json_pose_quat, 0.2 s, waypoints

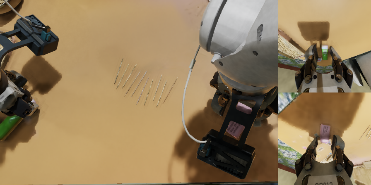R 289 -197 12, -13 6 -99, 40 92 0, 45. L 297 166 15, 1 0 -100, -64 -77 -1, 41. Camera 149 -203 714, 22 23 -95, 5 -97 -22
{"right": {"position": [0.289, -0.197, 0.012], "rotation": [0.072, -0.202, -0.977, -0.016], "gripper": 0.045}, "left": {"position": [0.297, 0.166, 0.015], "rotation": [0.002, -0.941, 0.338, -0.002], "gripper": 0.041}}

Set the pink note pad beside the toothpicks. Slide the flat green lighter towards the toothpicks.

{"right": {"position": [0.291, -0.199, 0.012], "rotation": [0.069, -0.203, -0.977, -0.015], "gripper": 0.044}, "left": {"position": [0.296, 0.165, 0.014], "rotation": [0.001, -0.940, 0.340, -0.003], "gripper": 0.040}}
